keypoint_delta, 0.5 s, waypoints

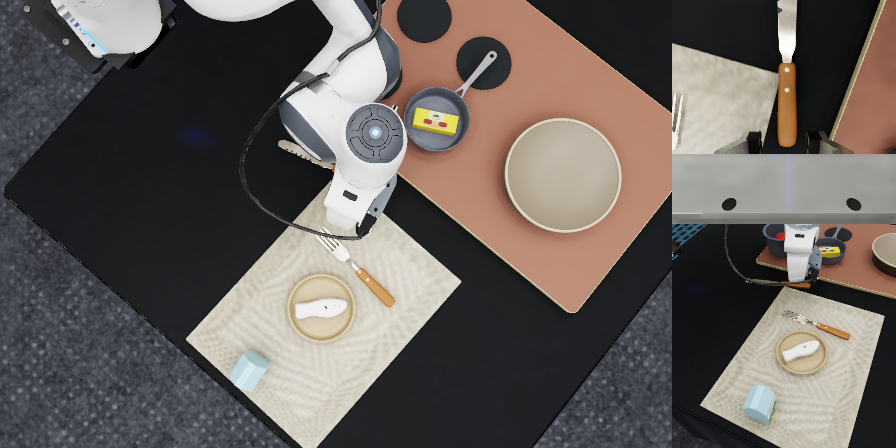R 41 819 152, 0 100 0, 44 0 90, 38. Camera 880, -1 100 9, 100 1 0

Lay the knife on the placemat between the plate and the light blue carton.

R499539503499501496502501504
